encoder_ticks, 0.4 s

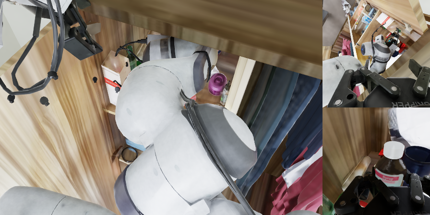R joints -90 -44 117 -108 -146 167 11, 648 134 108, 93 16 -32, 17 -99 -1, 62. L joints -3 -63 5 -131 -6 95 62, 282 220 468, 45 -18 -88, 82 47 32, 88. Camera -105 6 835, 56 13 -82, 22 -98 0
1024,1544,3376,821,383,3954,2173,62,2014,1333,2106,562,1980,3131,2758,88

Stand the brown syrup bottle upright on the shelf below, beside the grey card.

1238,1527,3253,665,547,3877,2135,22,2014,1333,2106,562,1980,3131,2758,88
